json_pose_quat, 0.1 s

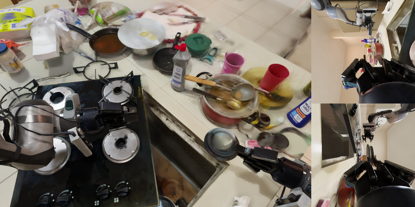R 370 -238 169, 44 90 0, -1 1 100, 20. L 469 84 191, 17 -98 0, -1 0 -100, 50. Camera 148 2 748, 55 2 -84, 4 -100 0
{"right": {"position": [0.370, -0.238, 0.169], "rotation": [0.167, 0.155, 0.690, 0.687], "gripper": 0.020}, "left": {"position": [0.469, 0.084, 0.191], "rotation": [0.059, -0.064, 0.705, -0.704], "gripper": 0.050}}

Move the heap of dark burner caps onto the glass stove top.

{"right": {"position": [0.402, -0.197, 0.174], "rotation": [0.160, 0.158, 0.690, 0.688], "gripper": 0.000}, "left": {"rotation": [0.059, -0.063, 0.705, -0.704]}}
